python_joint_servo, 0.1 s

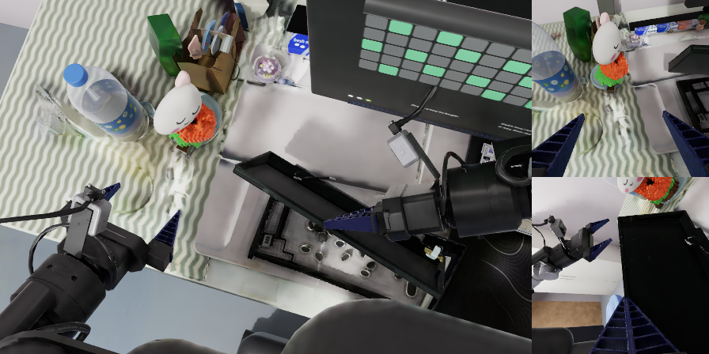R joints -35 -35 41 -85 -116 70 -113, 246 52 159, -29 91 -28, 44 -13 -89, 2. L joints 64 42 5 -139 29 7 85, 208 326 141, 82 -12 -55, -15 -99 -2, 103. Camera 145 38 866, 19 16 -97, 27 -96 -11
right.servo_j([-0.619, -0.607, 0.717, -1.475, -2.030, 1.219, -1.974])
right.gripper.move(0.002)
left.servo_j([1.111, 0.735, 0.095, -2.419, 0.500, 0.120, 1.491])
left.gripper.move(0.103)

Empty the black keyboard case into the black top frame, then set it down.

right.servo_j([-0.644, -0.620, 0.740, -1.538, -1.938, 1.174, -2.007])
right.gripper.move(0.000)
